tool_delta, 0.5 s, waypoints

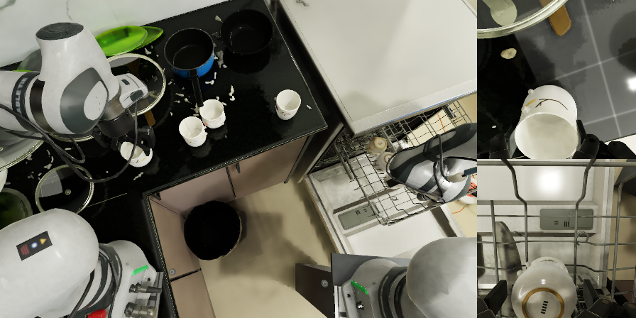R 571 1015 255, 0 100 0, -94 0 -35, 89. L -302 665 252, -2 98 -22, 100 2 -3, 66. Camera 718, -4 94 33, 100 4 0

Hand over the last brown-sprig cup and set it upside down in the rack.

R499499387500505501499 L498499476497501500460
